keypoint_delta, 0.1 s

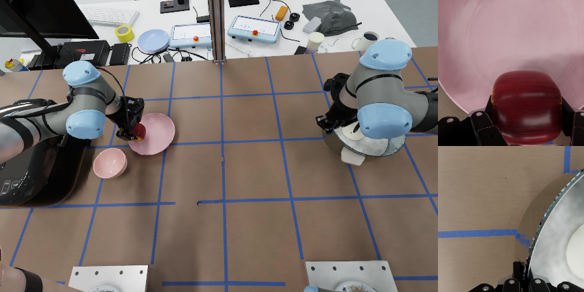R 367 588 320, 14 99 0, 99 -14 3, 7. L -370 641 362, 0 100 0, -1 0 -100, 62. Camera 694, -4 91 41, 100 5 0

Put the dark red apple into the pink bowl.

R600512479508499500494500500 L500500500500500541499500460
